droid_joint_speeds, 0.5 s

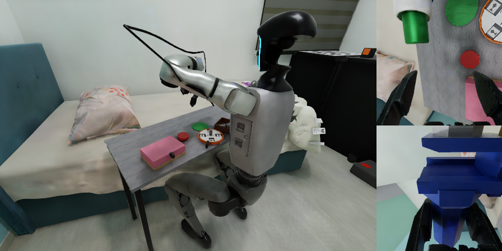R joints -30 -32 42 -34 110 -55 -29, 355 -71 297, 99 15 7, 4 25 -97, 40. L joints -105 71 -78 -26 -48 52 -37, 311 77 298, 45 -24 -86, -88 6 -47, 79. Camera -272 501 563, 70 -51 -49, -59 -81 0

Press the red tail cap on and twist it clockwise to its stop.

[0.26, 0.60, -1.10, 0.45, -0.01, 1.47, 0.17, 1.00, 0.08, -0.13, -0.07, 0.12, -0.01, 0.05, 0.00, 0.00]
